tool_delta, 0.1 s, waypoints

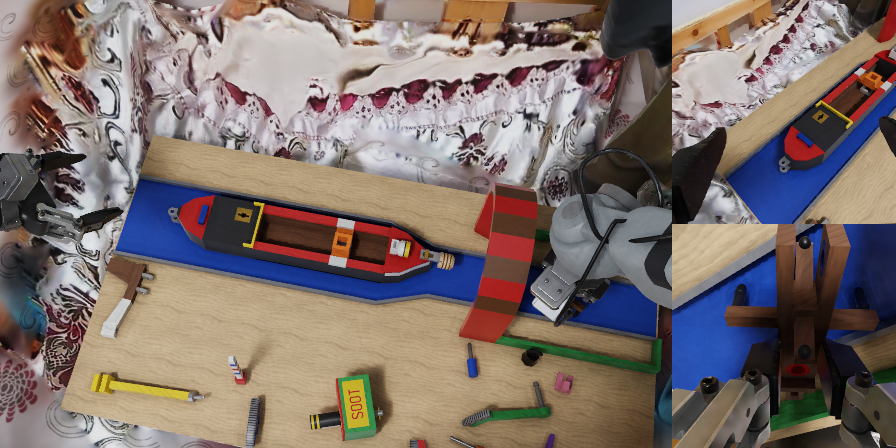R 351 1128 396, 18 97 18, -75 2 66, 23. L -301 916 460, 71 51 49, 59 -5 -81, 94. Camera 1290, 0 92 40, 100 0 0

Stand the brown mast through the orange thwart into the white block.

R495500481498499501477 L517526511501499511496
